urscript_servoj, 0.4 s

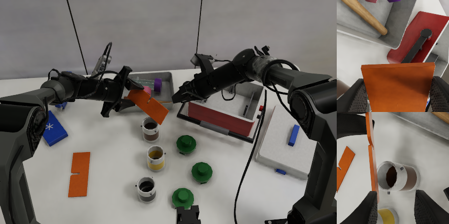R joints 14 110 -72 60 50 -48, 380 -62 163, 14 73 -67, 45 -65 -61, 30. L joints -12 115 -71 -73 40 11, 430 67 134, 30 -72 -62, 37 -51 77, 52. Camera -211 34 919, 58 -6 -81, -10 -99 0
servoj([0.2525, 1.9181, -1.2598, 1.0393, 0.8734, -0.8392]) # right
rq_move(178) # right
servoj([-0.2108, 2.0157, -1.2430, -1.2780, 0.6982, 0.1866]) # left
rq_move(124) # left

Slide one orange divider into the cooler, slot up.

servoj([0.2698, 1.9691, -1.3549, 1.0374, 0.9625, -0.8619]) # right
rq_move(179) # right
servoj([-0.2110, 2.0101, -1.2389, -1.2840, 0.6948, 0.1908]) # left
rq_move(226) # left
